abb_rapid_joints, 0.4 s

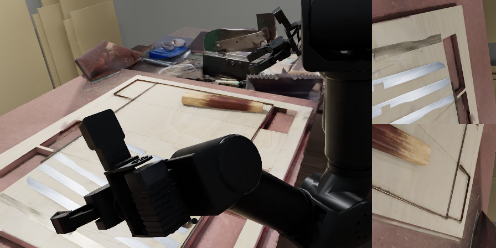R joints 37 -9 -46 -142 -9 42 53, 321 -393 131, 80 26 -54, 32 -95 2, 103. L joints 4 7 46 -129 -30 46 -90, 377 438 143, 75 -31 -58, -38 -93 0, 103. Camera 8 830 589, 35 -80 -48, -91 -41 0
T_ROB_R: MoveAbsJ [36.8,-8.9,-45.6,-142.2,-9.3,41.9,53.1], vmax, fine, tool0;
T_ROB_R: g_MoveTo 103.0;
T_ROB_L: MoveAbsJ [4.0,6.8,46.4,-129.3,-30.5,46.4,-89.7], vmax, fine, tool0;
T_ROB_L: g_MoveTo 103.0;

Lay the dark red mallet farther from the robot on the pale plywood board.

T_ROB_R: MoveAbsJ [39.1,-11.0,-30.4,-146.4,-13.7,45.0,29.7], vmax, fine, tool0;
